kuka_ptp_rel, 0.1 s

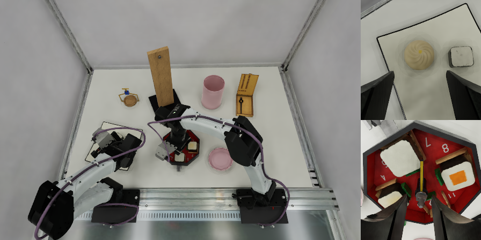R joints 56 120 98 -70 -14 -92, 219 29 79, -20 11 -97, 54 84 -1, 32. L joints -28 57 23 -43 -62 -74, 190 349 84, 51 71 -48, 81 -59 -1, 77. Camera -160 2 970, 49 3 -87, 0 -100 -3

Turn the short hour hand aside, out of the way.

R: PTP_REL {A1 -0.02, A2 0.02, A3 -0.20, A4 0.16, A5 0.00, A6 -0.02}
R: GRIP(31.8)
L: GRIP(77.8)
